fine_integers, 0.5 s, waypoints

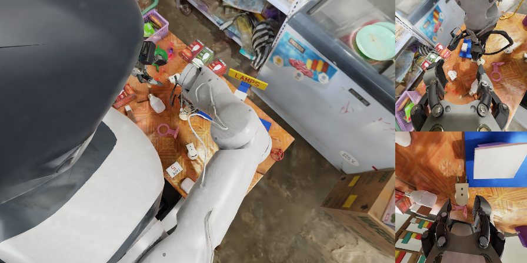R 354 98 65, -8 12 -99, 24 -96 -14, 53. L 340 208 230, 58 -64 -51, -80 -57 -20, 69. Camera 128 -177 925, 20 19 -96, 71 -71 1
35351,9782,6453,-29840,-3784,1021,5253,33972,20767,22956,21564,-12714,13541,6855

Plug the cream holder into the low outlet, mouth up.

35149,10057,4711,-29823,-3792,1023,5363,33973,20775,22950,21565,-12711,13535,6861
